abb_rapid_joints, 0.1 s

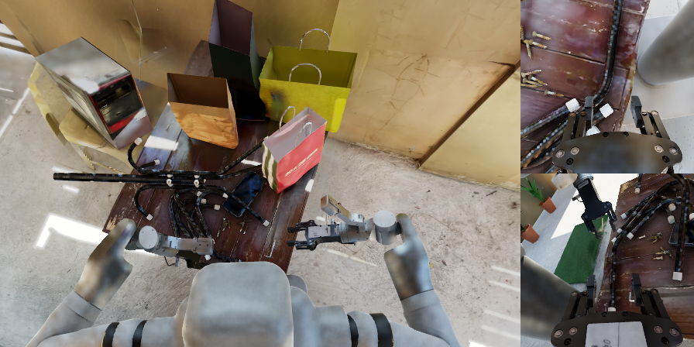R joints -18 50 -1 -108 38 24 72, 263 -131 167, 1 96 -30, 89 -14 -43, 41. L joints 6 55 23 -120 2 21 -69, 232 127 64, -6 -61 -79, -100 9 0, 44. Camera 22 -20 1284, 36 -2 -93, -3 -100 1
T_ROB_R: MoveAbsJ [-17.9,49.9,-0.7,-108.1,38.0,23.7,71.9], vmax, fine, tool0;
T_ROB_R: g_MoveTo 40.6;
T_ROB_L: MoveAbsJ [5.7,54.7,23.1,-119.9,2.5,20.8,-68.6], vmax, fine, tool0;
T_ROB_L: g_MoveTo 43.5;

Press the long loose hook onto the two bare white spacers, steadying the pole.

T_ROB_R: MoveAbsJ [-17.8,53.6,-3.2,-108.0,41.8,21.6,69.1], vmax, fine, tool0;
T_ROB_R: g_MoveTo 40.4;
T_ROB_L: MoveAbsJ [-9.7,50.4,38.1,-116.1,6.0,23.1,-73.8], vmax, fine, tool0;
T_ROB_L: g_MoveTo 36.4;
